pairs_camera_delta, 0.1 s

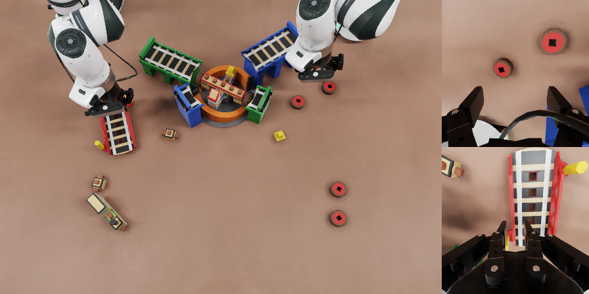R -332 -128 1065, 2 31 95, -97 24 -6, 30. L 315 -235 1038, 31 23 92, -95 -2 32, 76. Camera 1059, -1 -33 -94

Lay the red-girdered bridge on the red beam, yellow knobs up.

R: position x=+9 y=+13 z=+5 rotation rx=-1.1 ry=-1.2 rz=-2.1 grip=+1 | L: position x=+57 y=+2 z=+50 rotation rx=+9.1 ry=-2.6 rz=+18.0 grip=-1
